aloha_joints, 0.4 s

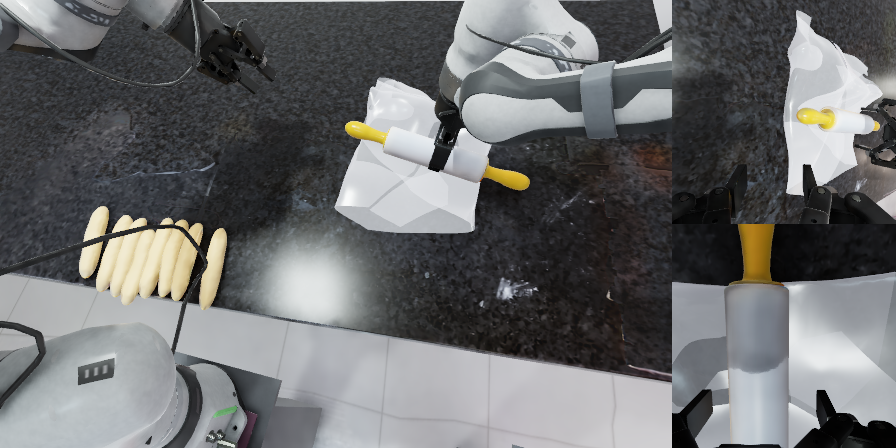R joints 149 -52 -118 -111 -52 131 152, 553 -22 76, -1 12 -99, -99 12 2, 88. L joints 30 10 -17 -120 -36 118 28, 553 314 223, 6 -57 -82, 8 -82 57, 50. Camera 78 -15 717, 39 22 -89, 24 -96 -13
[0.526, 0.169, -0.289, -2.101, -0.635, 2.067, 0.496, 0.56, 2.597, -0.900, -2.068, -1.938, -0.911, 2.284, 2.657, 1.00]

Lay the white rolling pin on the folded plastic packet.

[0.526, 0.169, -0.289, -2.101, -0.635, 2.067, 0.496, 0.56, 2.624, -0.929, -2.105, -1.921, -0.933, 2.343, 2.667, 1.00]
